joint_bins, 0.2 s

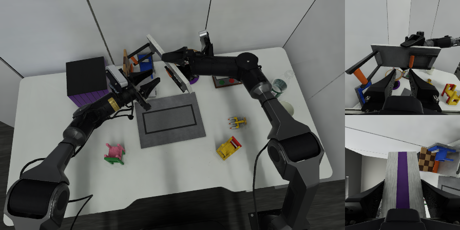R joints 9 125 -107 84 62 -20, 500 -27 283, 28 94 -18, 12 -22 -97, 84. L joints -14 114 -75 62 -55 -47, 473 30 263, 50 -87 -1, -87 -50 2, 32. Camera 109 12 860, 36 -4 -93, -12 -99 0

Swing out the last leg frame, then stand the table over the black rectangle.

128 128 128 128 128 128 173 124 128 128 125 131 130 82
